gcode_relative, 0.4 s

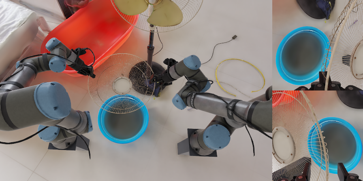R 322 -114 586, 3 53 -85, -4 -85 -53, 48. L 369 273 566, -10 -53 -84, -9 -84 54, 4. Camera -158 -13 1544, 41 1 -91, 4 -100 1

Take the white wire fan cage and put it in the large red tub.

T1 G91 G1 X-1.1 Y-27.3 Z44.3 A0.0 B0.0 C0.0 S47.8
T2 G91 G1 X0.3 Y0.3 Z0.1 A0.0 B0.0 C0.0 S0.0
